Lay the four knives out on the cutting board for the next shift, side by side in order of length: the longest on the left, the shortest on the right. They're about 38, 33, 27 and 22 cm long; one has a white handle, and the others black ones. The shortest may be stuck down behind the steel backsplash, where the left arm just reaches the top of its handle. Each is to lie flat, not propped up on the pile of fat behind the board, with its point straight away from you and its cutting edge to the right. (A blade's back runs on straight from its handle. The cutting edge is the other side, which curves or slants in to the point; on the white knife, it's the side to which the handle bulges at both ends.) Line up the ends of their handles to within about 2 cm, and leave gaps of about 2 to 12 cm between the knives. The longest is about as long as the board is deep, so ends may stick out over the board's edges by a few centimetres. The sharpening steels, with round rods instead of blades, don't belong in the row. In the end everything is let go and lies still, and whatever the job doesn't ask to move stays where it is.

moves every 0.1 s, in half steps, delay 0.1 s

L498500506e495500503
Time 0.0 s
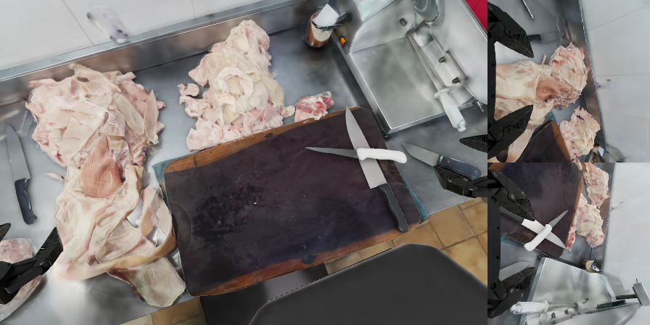C571 R609660315446560559575502566095e615636200 L394659274505556582600501493095e450645170

L494504521501500496500e485498508
L488508542502498494500e470494516
L481514559502496492500e457492525
L477520570501494490500e447486532
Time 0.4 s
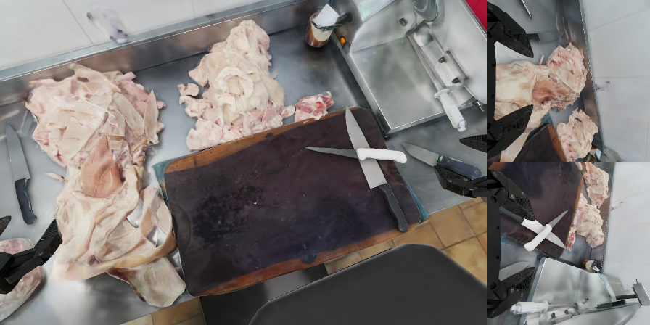C571 R609660315446560559575502566095e615636200 L392660279506555583600498494095e446644172

L472528575498492487500e437480538
L466534575493490488500e429472542
L456540566488488490500e427464543
L448546551481484492500e427458543
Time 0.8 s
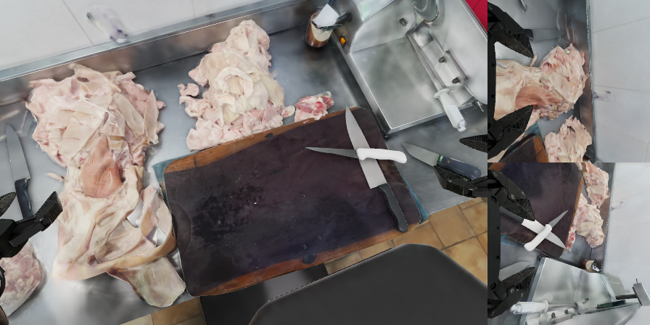C571 R609660315446560559575502566095e615636200 L385667295504558582599489503095e432638180

L437548532477480493500e429452542
L428546512476478497500e435446537
L417544491473476500500e441444531
L417540472471474500500e447442526
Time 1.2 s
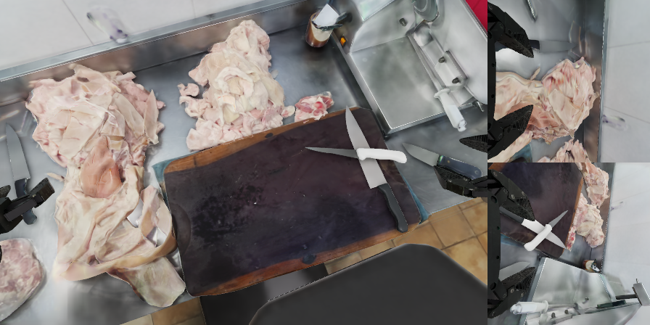C571 R609660315446560559575502566095e615636200 L371677298493571570597488521095e419628187

L416528459472474502500e454444522
L419518449476476505500e463450514
L431512451480480505500e472458511
L448508458485484502500e479468508
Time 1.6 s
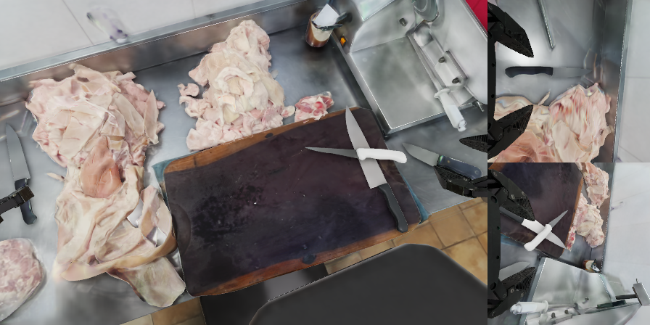C571 R609660315446560559575502566095e615636200 L357682290482581556593494537095e412620190

L468502474491490502500e488480505
L487500488e495490503
L497500497
L499502498
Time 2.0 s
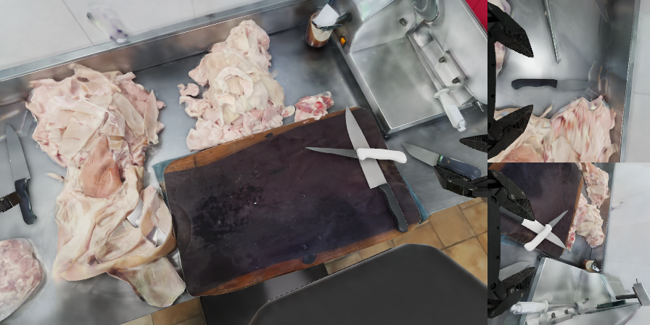C571 R609660315446560559575502566095e615636200 L351682286478583551590497543095e409616191

hold
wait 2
L499508504494500498460
L499516510488500497460
L498524522483502493460
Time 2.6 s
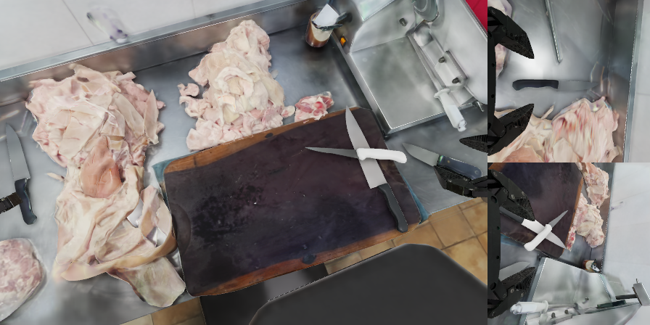C571 R609660315446560559575502566095e615636200 L351684286479585548590498543084e409615194

L495532530479502492474
L494532534478500491490
L497530539479500492500
L497530532485502496500
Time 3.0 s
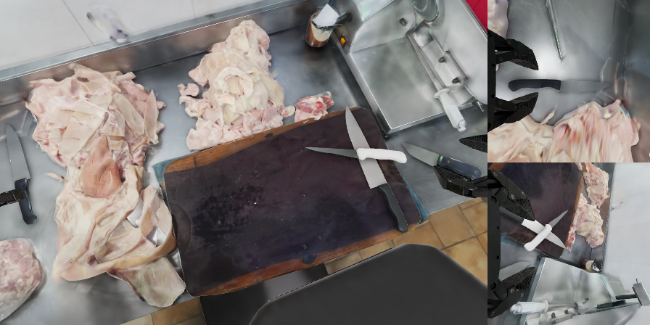C571 R609660315446560559575502566095e615636200 L350693290485593532590500543051e409611213

L499534525490502497500
L499536510
L501534504
L500524500
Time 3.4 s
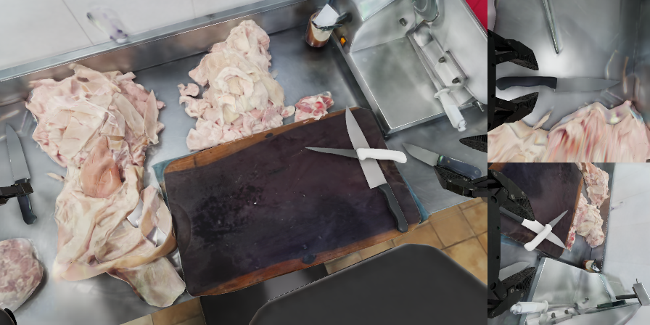C571 R609660315446560559575502566095e615636200 L350699293486595529591500542051e411609224

L502514501
L501504502500500500460
L501500502500500500460
L501500502500500500460
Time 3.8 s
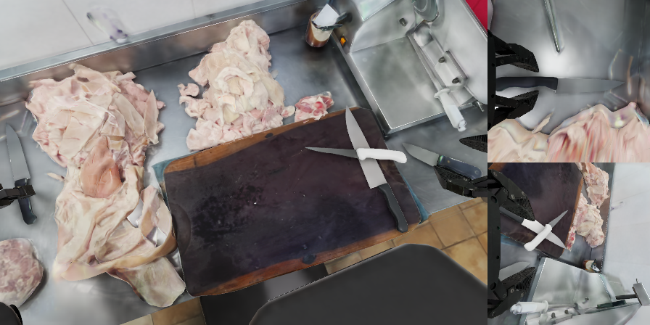C571 R609660315446560559575502566095e615636200 L349701293486595529590501543031e412609226

L503502503500500500470
L503500503500500500470
L501500502500500500470
L502486501
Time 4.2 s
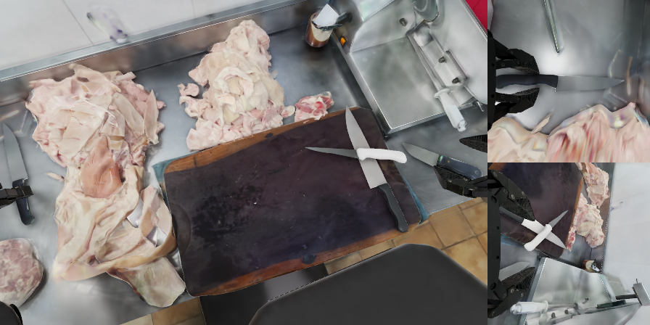C571 R609660315446560559575502566095e615636200 L349701293486595528590501543031e412609225

L502472501
L497448503
L494434500
L499422498504504501490
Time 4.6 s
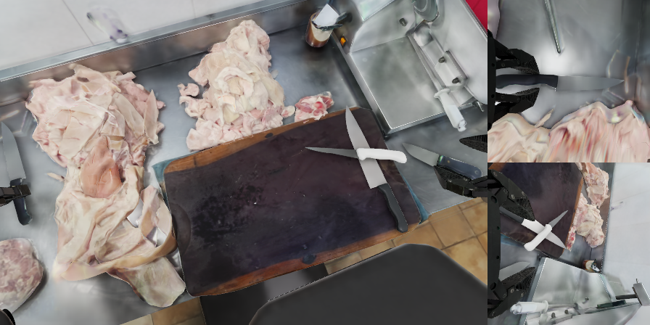C571 R609660315446560559575502566095e615636200 L351696292487595527590500543031e410608223

L503416488506508502490
L506414481505510504490
L507414475505512504490
L509414476507512504490e474458432
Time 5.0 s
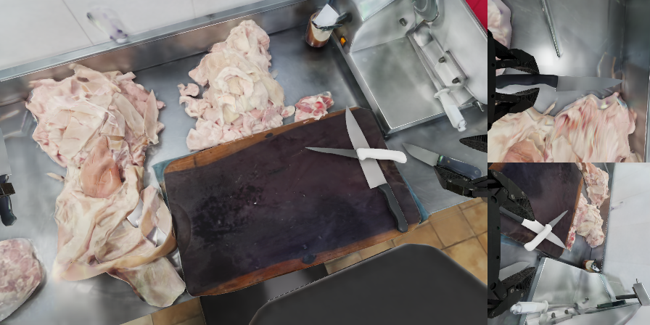C571 R609660315446560559575502566095e615636200 L353678289489594532593499536031e405603212

L508414473507510504490e476452433
L500430473505508506490
L503444482503508505490
L503470490
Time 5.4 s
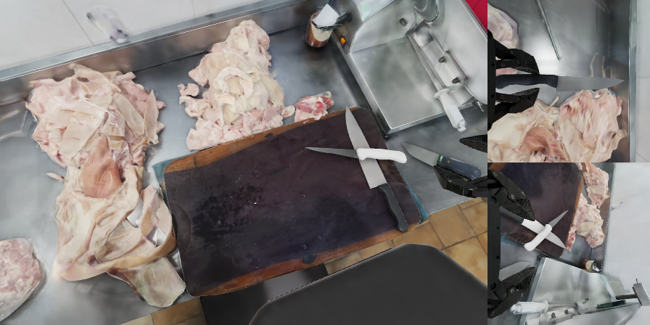C571 R609660315446560559575502566095e615636200 L356665285489593536595499530031e402597202

L499486498
L498496499
L498496499
L498496499
L498494501
L498494501
hold
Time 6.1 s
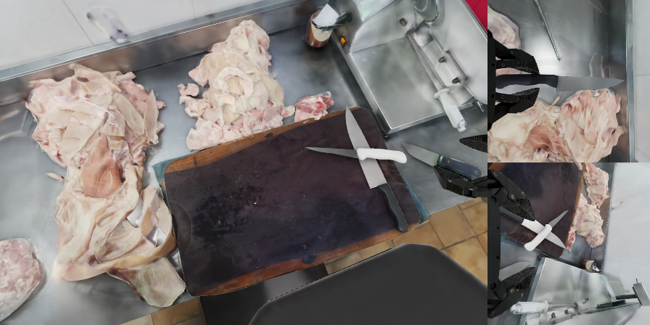C571 R609660315446560559575502566095e615636200 L356663284489593536596500530031e401596201

hold
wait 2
L511490499
L520480497
L541468495
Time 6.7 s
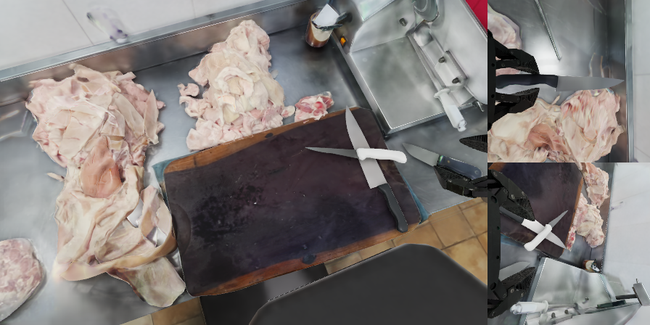C571 R609660315446560559575502566095e615636200 L357662284489593536596500530031e401595200

L557462490
L567464490501500498490e494470471
L559470484e495474474
L557476483
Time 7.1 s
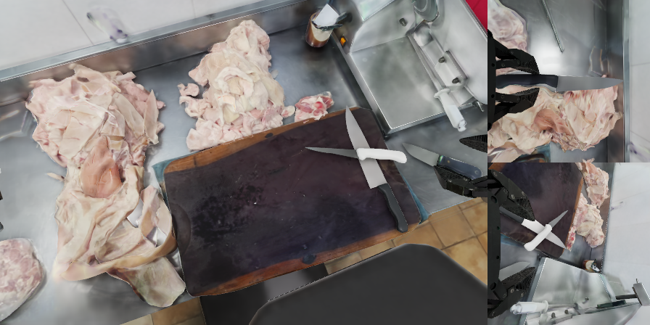C571 R609660315446560559575502566095e615636200 L369654283490593536595499530031e401593196

L538488490
L539492488
L558488488498500501490e497454466
L568486482e499444462
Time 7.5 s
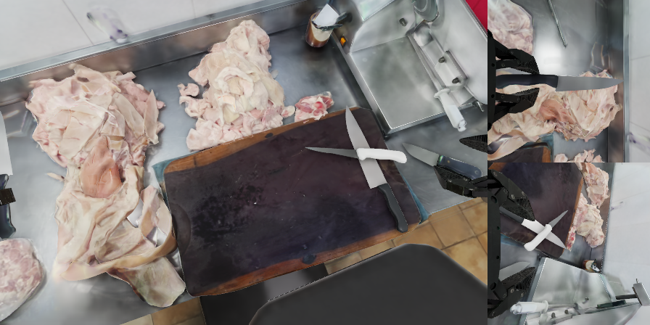C571 R609660315446560559575502566095e615636200 L380650281490592537595499530031e401590191

L539496482
L544498486
L560494488
L570494481496500501490
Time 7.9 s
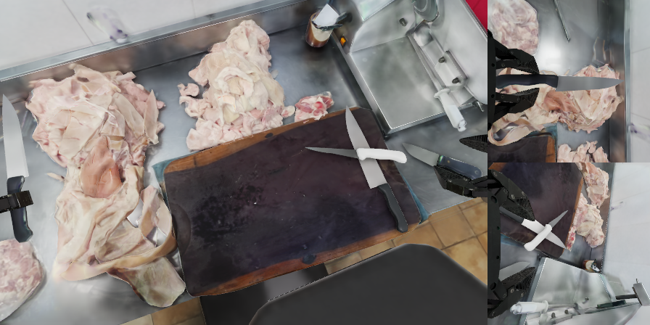C571 R609660315446560559575502566095e615636200 L391647280489593536595499530031e401581185

L544502484
L546502486
L560498486
L574500482
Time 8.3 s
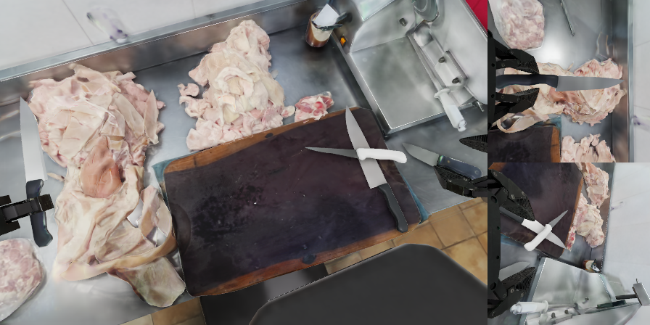C571 R609660315446560559575502566095e615636200 L402646277489593535595500531031e401575181

L548504487e502496494
L548504487e501502496
L562500493499500498490
L575502486
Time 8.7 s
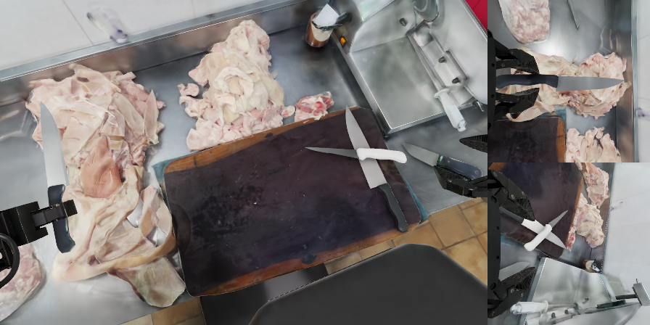C571 R609660315446560559575502566095e615636200 L413646275489593534595500531031e402572179

L548504491e500492500
L549506489
L560508488
L577512485
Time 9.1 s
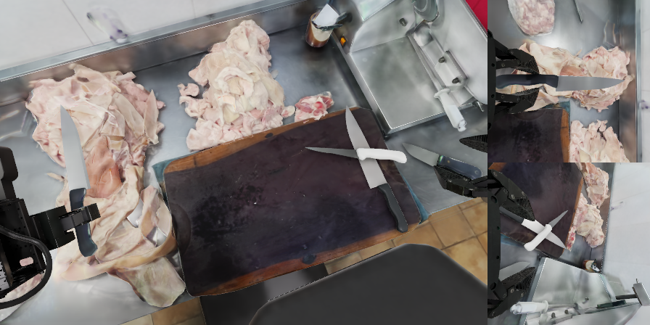C571 R609660315446560559575502566095e615636200 L426647273489593534595500531031e402572179

L551510488
L553512488
L560514488
L580518484
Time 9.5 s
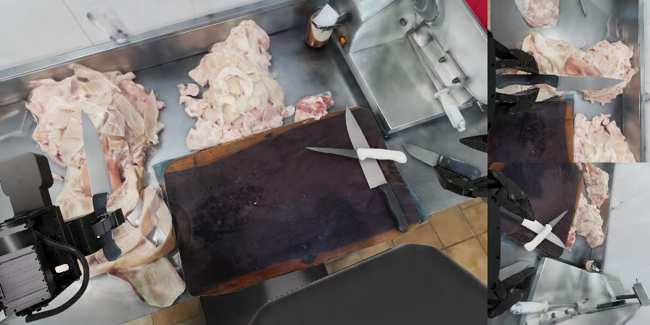C571 R609660315446560559575502566095e615636200 L437648271488593534595500531031e402576181

L553512490e496548522
L553514490497502497490e497558526
L559516490e500576535
L581524486
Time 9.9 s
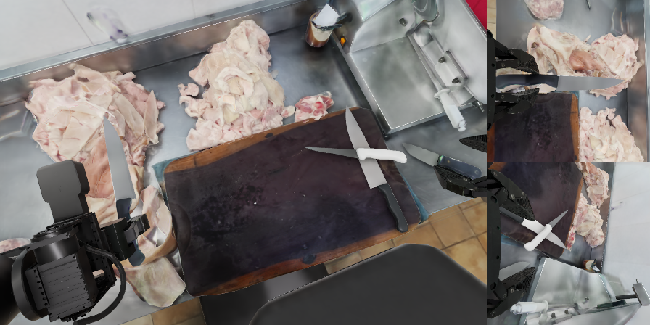C571 R609660315446560559575502566095e615636200 L446651269488594533595501531031e401584185

L555516491
L555518489
L559522490e501520546
L579528486e496496565
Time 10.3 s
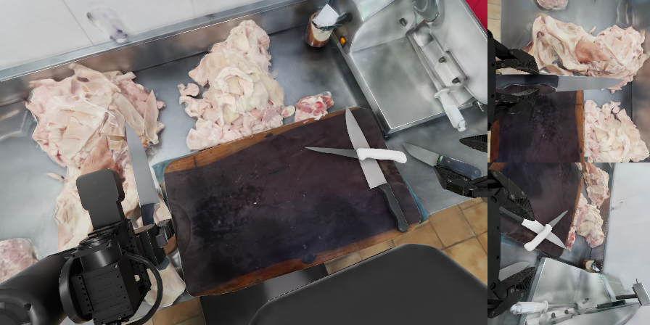C571 R609660315446560559575502566095e615636200 L458654267489594533595500532031e402596191

L548516491
L553518490498502501490e497484566
L561526491e501476590
L570530489e506468614
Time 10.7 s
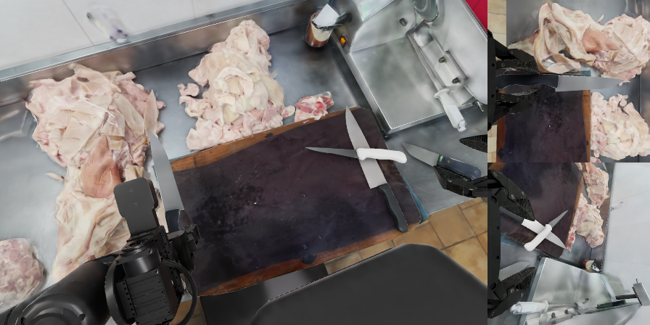C571 R609660315446560559575502566095e615636200 L469659265490594532595499532031e402596201

L549522489e508474586
L548526487e516474594
L555530489
L565536484
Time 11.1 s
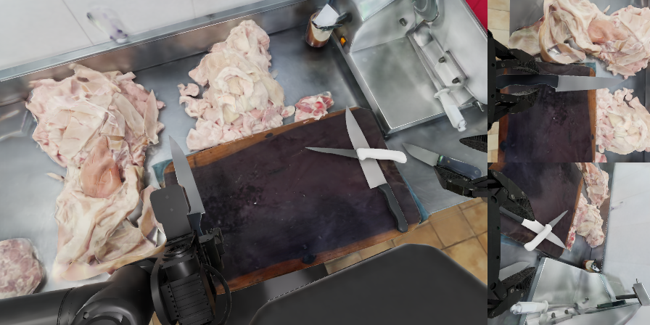C571 R609660315446560559575502566095e615636200 L480664264490594532595499533031e404592220

L539524486
L537528488
L548536491
L558544486
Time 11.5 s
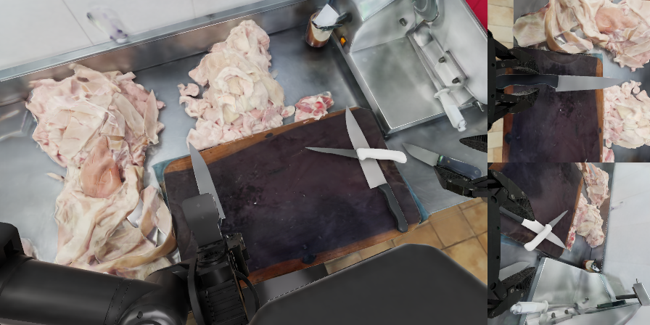C571 R609660315446560559575502566095e615636200 L490669262490594532595499532031e414590240

L534530489
L534534491498502501490
L543544494e576522555
L536538492e568510547
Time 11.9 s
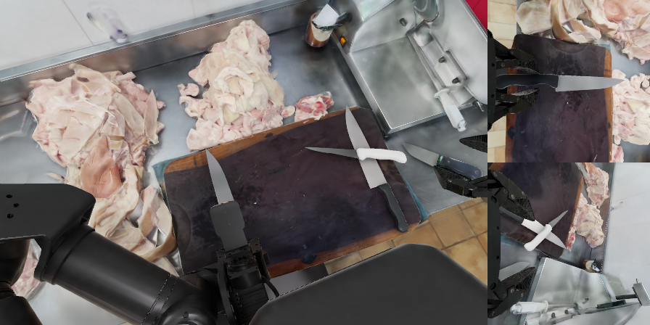C571 R609660315446560559575502566095e615636200 L499676260490595531595500532031e428591255

L521536494
L516542496
L511548497
L503548497e526512512
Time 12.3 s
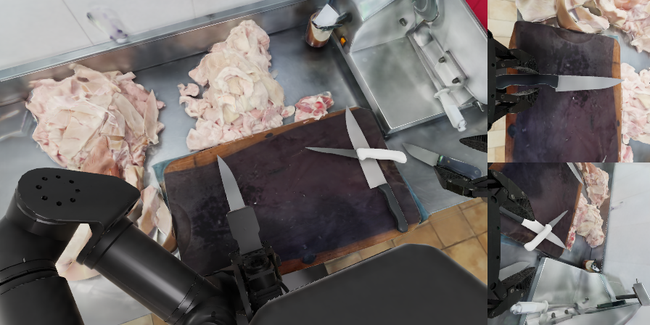C571 R609660315446560559575502566095e615636200 L504684260490595531595500531031e438595261

L497542497e522504511
L496534501
L498524501
L498514499
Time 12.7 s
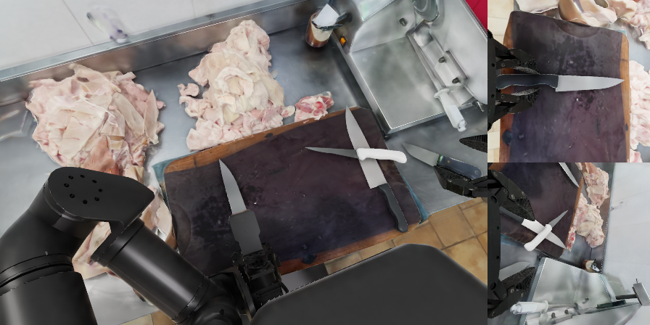C571 R609660315446560559575502566095e615636200 L505691259490595530595500531031e442597263

L499506498498502501514
L498504499499502502512
L499500504500500500511e507494504
L498502501500500500505
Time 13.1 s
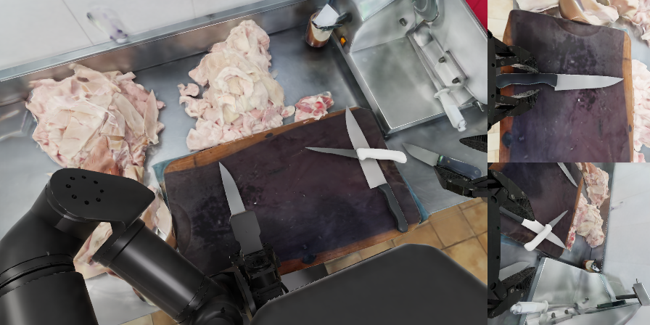C571 R609660315446560559575502566095e615636200 L505692259490595529595500531041e442598263

hold
hold
hold
hold
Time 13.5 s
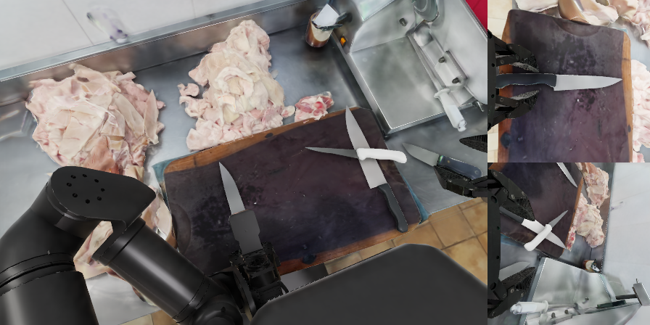C571 R609660315446560559575502566095e615636200 L504692259490595530595500531042e442597263

L500480500500500500514
L502460501500500500514
L503448503500500500511
L501448504502498499505
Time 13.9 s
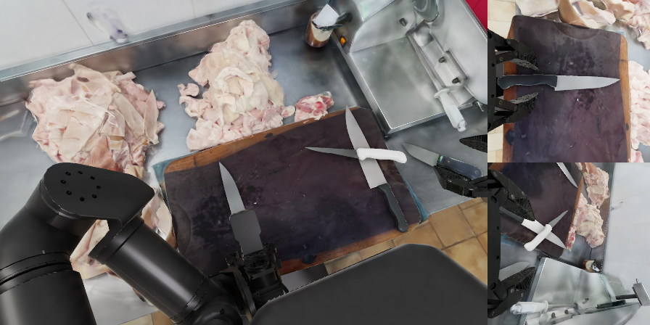C571 R609660315446560559575502566095e615636200 L504687259490595529595501530053e442595264

L501468504
L501488504e503484505
Le505490504
hold
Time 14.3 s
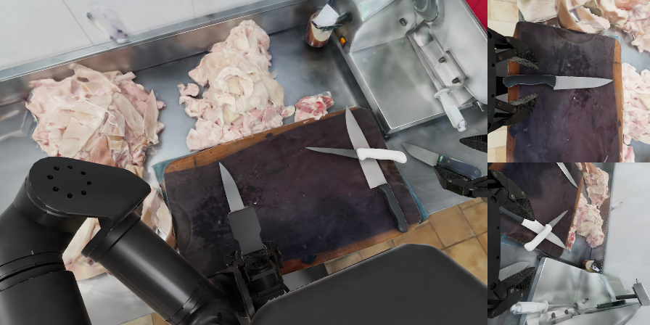C571 R609660315446560559575502566095e615636200 L504682259490595530595500531056e442591264

hold
hold
R504504499499498498500e506496500
R520516497496496493500e527484500
R539534495491492487500e552464499
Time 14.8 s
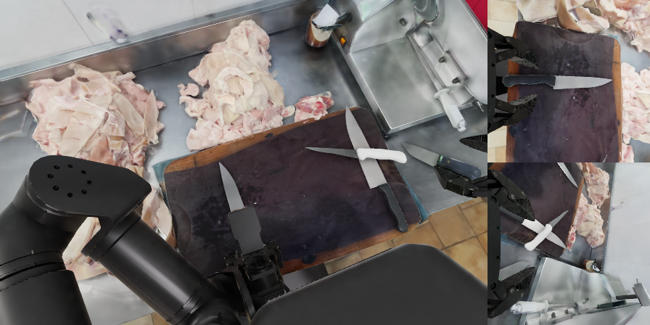C571 R610660315446561559574501567095e617635200 L504682259490595530595500531056e442590264

R559548492487488482500e576446503
R574558490482484476500e595426511
R586562490481480474500e603410524
R593564488479478471500e604396537
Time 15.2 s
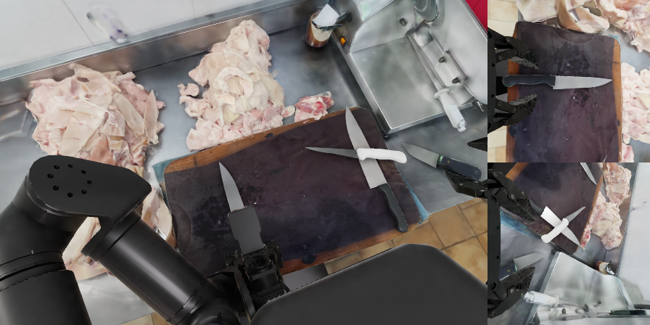C571 R622669314450572549568498573095e631624202 L504682259490595530595500531056e442590264

R597564489477476470500e597390553
R592560491475476470500e588390571
R588554499477476472500e573394586
R576548503480476475500e556404593
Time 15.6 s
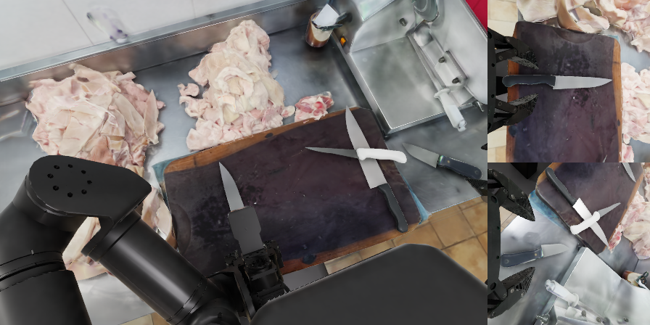C571 R640680314459586531555496583095e649604213 L504682259490595530595500531056e442590264

R567546507481478478500e539418595
R552540507485480481500e524436590
R539534509488482484500e513454579
R527526506489486488500e507470562
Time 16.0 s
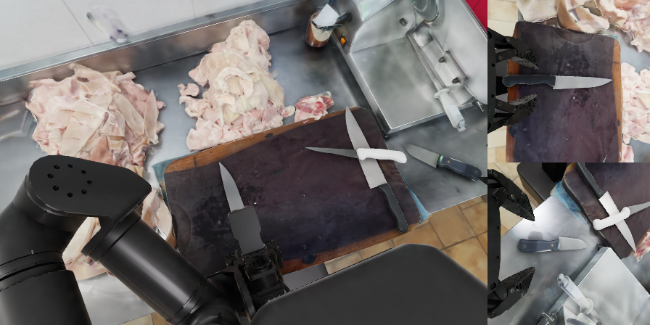C571 R651688317468593517542498591095e656589229 L504682259490595530595500531056e442590264

R513518504493492494500e503482540
R506508502e501492517
R503504497
hold
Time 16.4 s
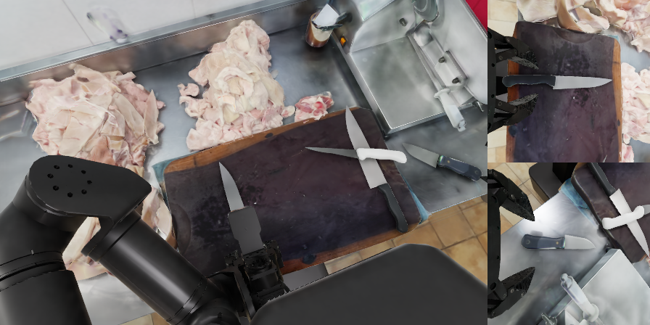C571 R654691318471595512537499593095e657586237 L504682259490595530595500531056e442590264

hold
hold
R499506498500502500460
R498512499500502500460
R496520499500502500464
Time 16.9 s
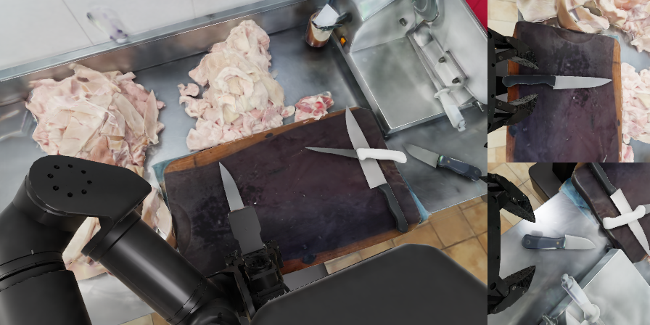C571 R654691317471595512538500593083e657586237 L504682259490595530595500531056e442590264

R496524501500504500479
R496526499500504500494
R496526499500504500500
R496524501
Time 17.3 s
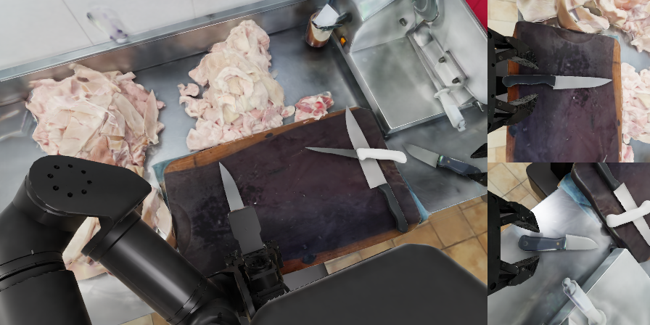C571 R654696317471595513540500592054e657586239 L504682259490595530595500531056e442590264

R498522501500502500500
R499516504
R499510502
R499504504500500500460
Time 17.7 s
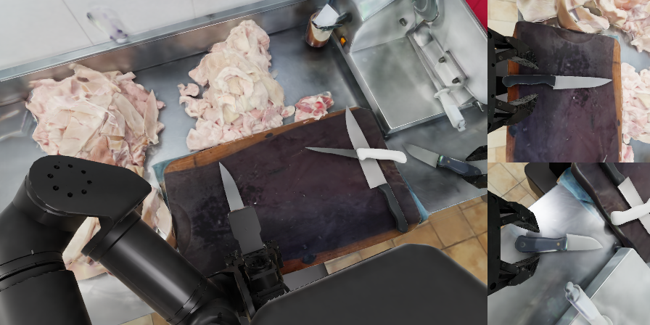C571 R653700317472595513541500591054e656587241 L504682259490595530595500531056e442590264

R499502502500500500460
R499500504502500501460
R499500502502500501468
R499498502500502500468
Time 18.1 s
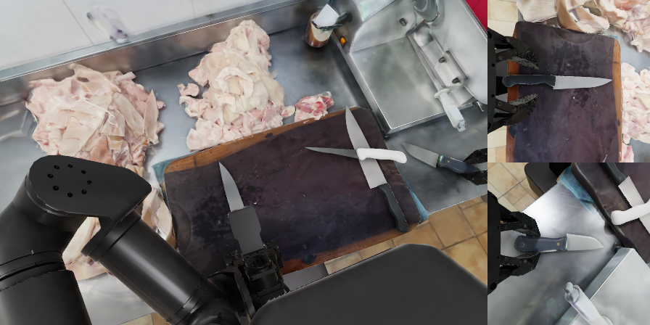C571 R653701317471595513541500591033e656587241 L504682259490595530595500531056e442590264

R501498502500502500468
R499492502
R499486502
R500478500
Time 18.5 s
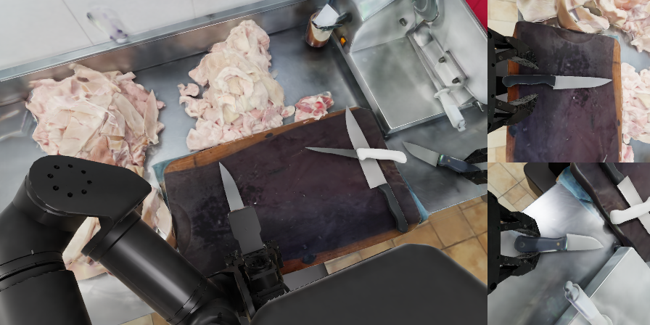C571 R653700317471595513542500591033e656587240 L504682259490595530595500531056e442590264

R501474498
R500472500
R500472500
R502470501
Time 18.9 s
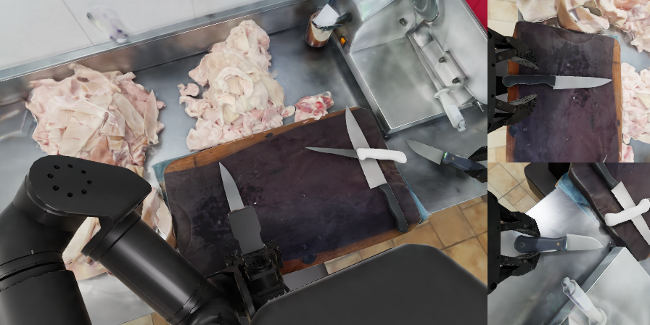C571 R653695317471595513542500591033e657586238 L504682259490595530595500531056e442590264

R502470499
R502472501
R500472500
R500472500
